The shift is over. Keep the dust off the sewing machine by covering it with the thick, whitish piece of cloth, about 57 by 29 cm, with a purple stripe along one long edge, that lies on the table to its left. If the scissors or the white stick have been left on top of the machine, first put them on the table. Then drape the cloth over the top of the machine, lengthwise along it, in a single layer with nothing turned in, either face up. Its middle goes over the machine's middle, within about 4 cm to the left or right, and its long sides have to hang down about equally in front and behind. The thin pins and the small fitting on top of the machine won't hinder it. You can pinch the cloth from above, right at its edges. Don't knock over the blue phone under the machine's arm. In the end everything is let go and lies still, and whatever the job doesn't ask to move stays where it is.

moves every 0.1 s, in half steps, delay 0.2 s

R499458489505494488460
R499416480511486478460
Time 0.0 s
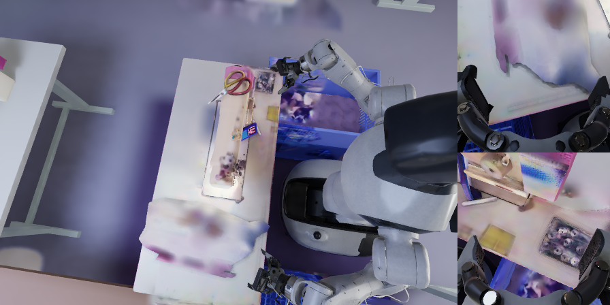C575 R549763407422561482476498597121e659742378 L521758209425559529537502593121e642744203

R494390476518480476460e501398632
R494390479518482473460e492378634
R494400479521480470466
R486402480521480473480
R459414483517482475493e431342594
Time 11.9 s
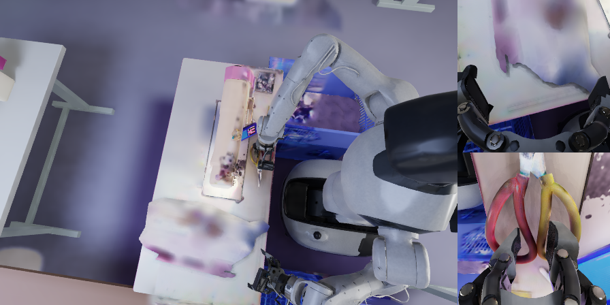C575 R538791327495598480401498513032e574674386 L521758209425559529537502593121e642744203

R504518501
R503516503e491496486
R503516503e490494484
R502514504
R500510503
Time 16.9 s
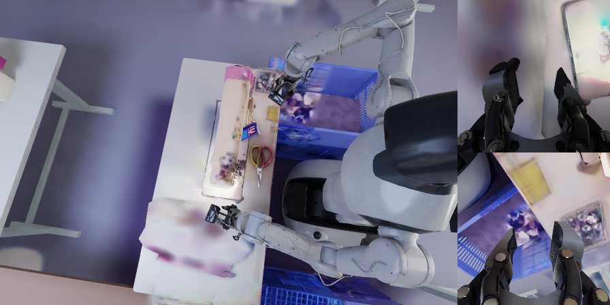C575 R560765392488598487423499564043e638671415 L489778259445581520535501594040e593749216

R502494515 L494506510
R502494513500504500500 L495504512
R504496511 L494506510500498497500e486494495
R504496514 L494506510e484494494
R504494514500502500500 L492504509
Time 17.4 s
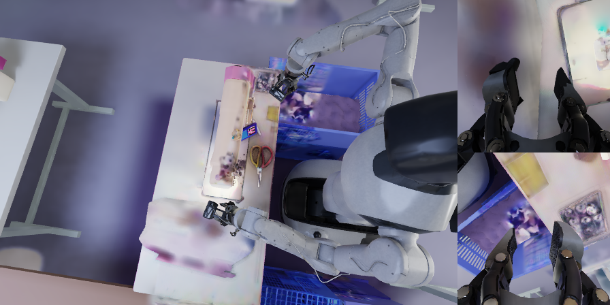C575 R561764395488599488425499566043e639667414 L487780262446582519534501594040e590748218

R502496510 L498504506
R499498504
hold
hold
hold
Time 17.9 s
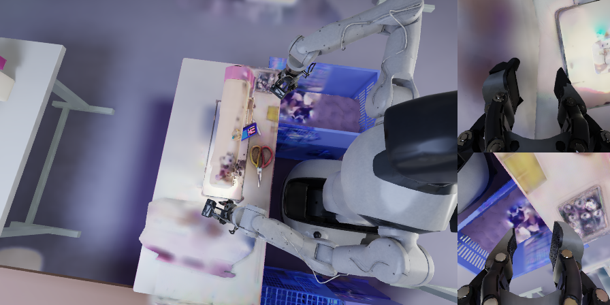C575 R562763398488599488426499567043e639665413 L486780263446582519534501594040e588747218

hold
L486520504
L475536507
L476538506
L480528504
L489516504
L492514503
L489514504
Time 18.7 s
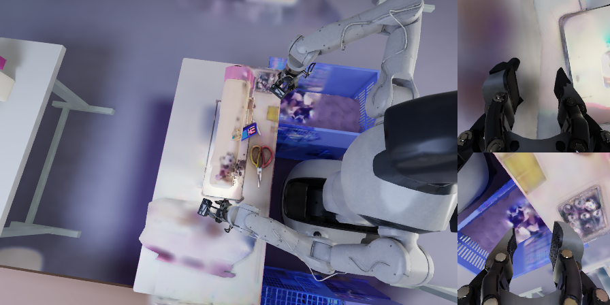C575 R562763397488599488426499567043e639665413 L482787265446582519534501594040e586746220

L490514502
L492510503
L493510502
L493510502
L495510503
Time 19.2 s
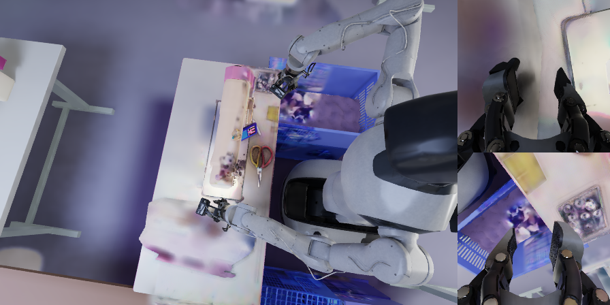C575 R562763397488599488426499567043e639665413 L479791265446582519534501594040e584746221

L496510502
L499508502
L500506500
L503506500
L503504500
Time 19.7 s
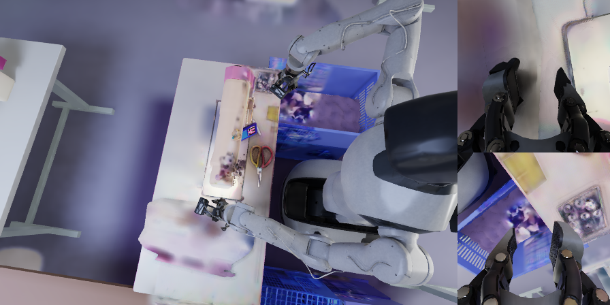C575 R562763397488599488426499567043e639665413 L478792266446582519534501594040e583745222

L503504500
L503504500
L503504500
L503504500
L503504500
L501504498
L501504498
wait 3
L501502498500500500460
L501500498500500500460
L500500500500500500473
L500500497498500499490
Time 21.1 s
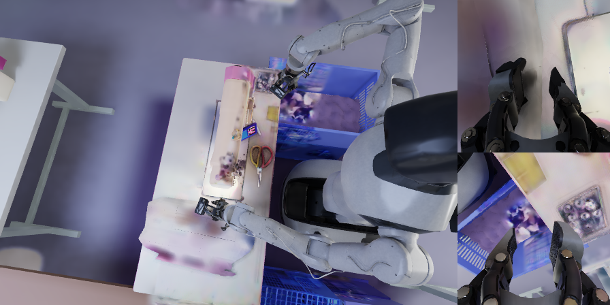C575 R562763397488599488426499567043e639665413 L478792266446582519534501594010e583745222

L497498497500500500490
L497496497500500500490
L496454510508512497490
L494412522518522492490
L483380525522524496490
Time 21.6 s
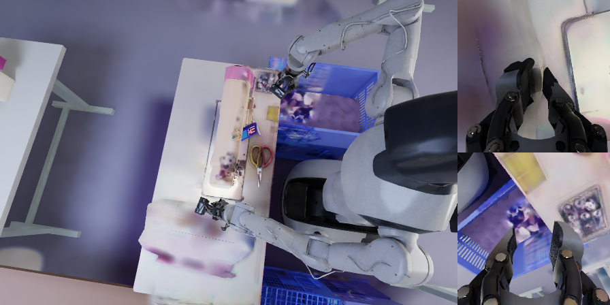C575 R562763397488599488426499567043e639665413 L480792267450584522538498592010e582744222

L482376527524526497490
L485380526524526497490
L483380525524524494490
L487424515513514498491e461468487
L488466505505502504491e482484484
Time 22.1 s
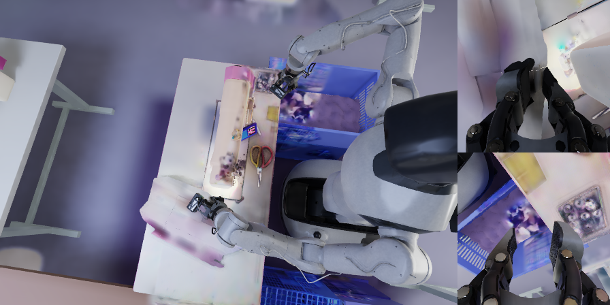C575 R562763397488599488426499567043e639665413 L479765274466580549557476578010e573739220

L497494500
L497492503
L497490503
L497492503
L497492503
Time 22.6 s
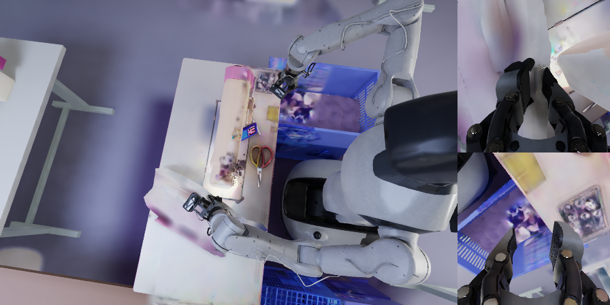C575 R562763397488599488426499567043e639665413 L477762274466579551558475577009e569736219

L497494503
L499496502
hold
hold
hold
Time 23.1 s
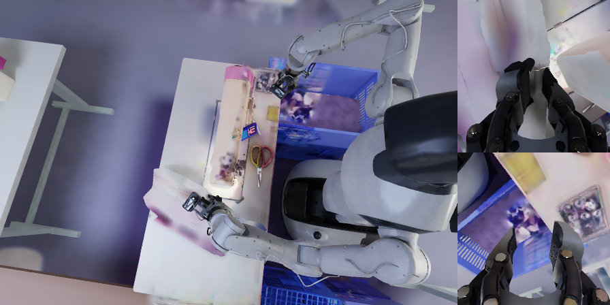C575 R562763397488599488426499567043e639665413 L477761274465579551559476577009e569735219

hold
L486486495491510508491
L471470491481520518491
L464460487479522521491
L464462487479520521491e464456465
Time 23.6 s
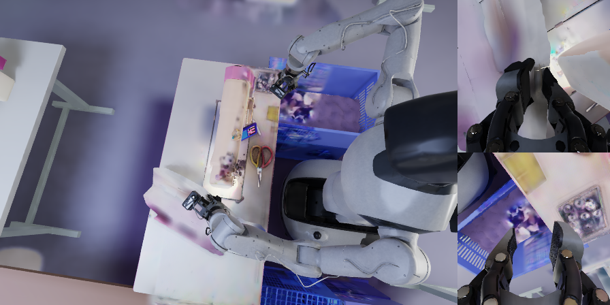C575 R562763397488599488426499567043e639665413 L475758273464579549566484574009e567733217

L462464485477520523491e465454461
L462466483475522523491
L464466487476522521491
L464464487479520521491
L468464494482522521491e476460482
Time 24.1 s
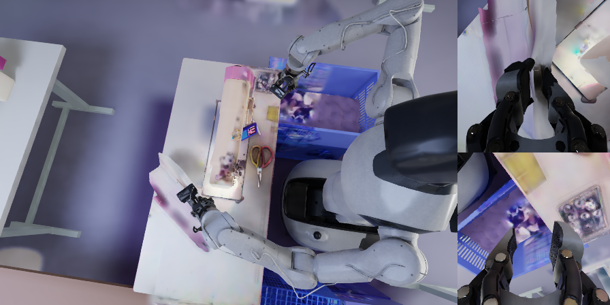C575 R562763397488599488426499567043e639665413 L467750271458580542579509561009e559724213

L470466501482524521491e479460482
L478468516484526521491
L485472529491528519491
L491474540494530519491
L494476543494530519491
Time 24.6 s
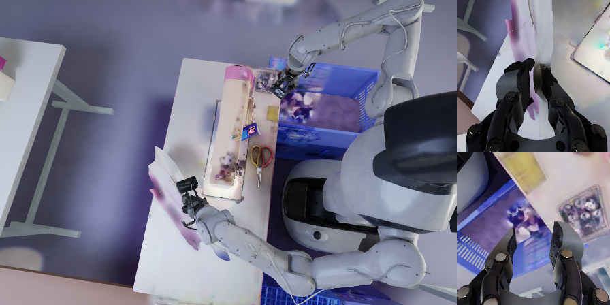C575 R562763397488599488426499567043e639665413 L460741274452577542587534536009e554715210

L496474550494530519491e486470495
L495476549494530519491e484464494
L496478550493528517491
L501482557495524514491
L509484569498520511491
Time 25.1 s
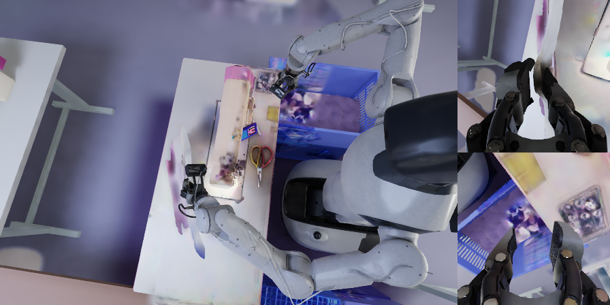C575 R562763397488599488426499567043e639665413 L459735286452571552586550510009e551710211

L512488572498514509491e484470521
L511492566498510506491e484466518
L511492560498510506491
L511492566499508504491
L515494571499508504491
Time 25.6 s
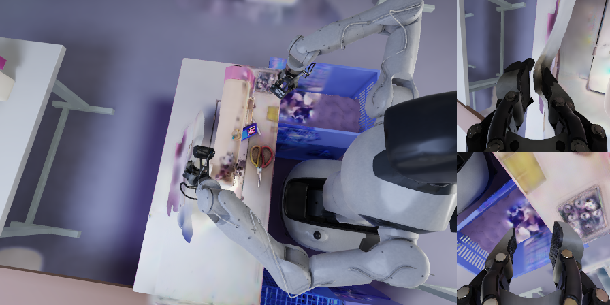C575 R562763397488599488426499567043e639665413 L462732303455568557583556498009e548704217

L510494546
L510494543499504504491e493478517
L511494555499504504491e492474527
L520494571498508506491
L512494547
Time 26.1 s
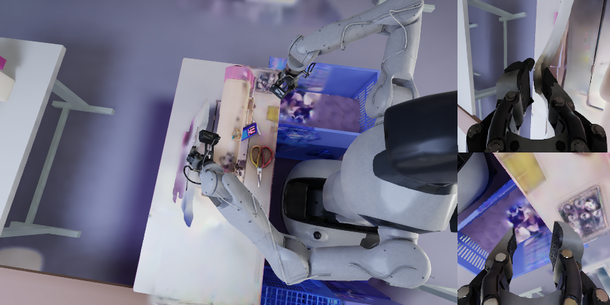C575 R562763397488599488426499567043e639665413 L465731318456567559581559493009e547702225

L513496543499502502491
L515494553499502504491
L524492566499506504491
L517494544e499482526
L511496533499502504491e500482518
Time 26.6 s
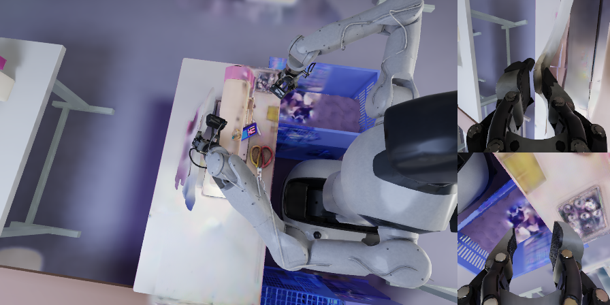C575 R562763397488599488426499567043e639665413 L470730333457566561579561489009e546699233

L508496531
L512496532
L509496526
L504498520499500502491
L504498517
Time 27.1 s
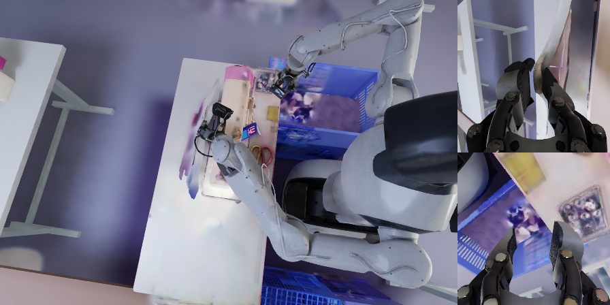C575 R562763397488599488426499567043e639665413 L473729340456566561577562488009e547697238

L502496513500500503491
L504496511
L504498511499502502491
L505498512
L502498510
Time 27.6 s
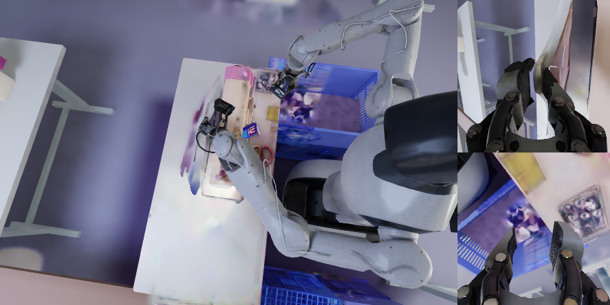C575 R562763397488599488426499567043e639665413 L475729344456566561577563488009e547696241

L499498504
hold
L496498499
hold
hold
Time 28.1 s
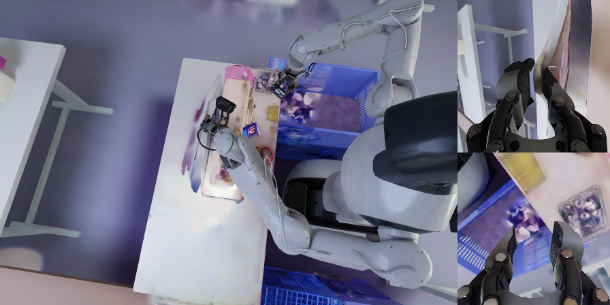C575 R562763397488599488426499567043e639665413 L475729345457566562577563487009e548696243

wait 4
L501464496503494505491
L501428493506490508491
L527418497506492505491
L545428494505492504491
L564454500503500500491
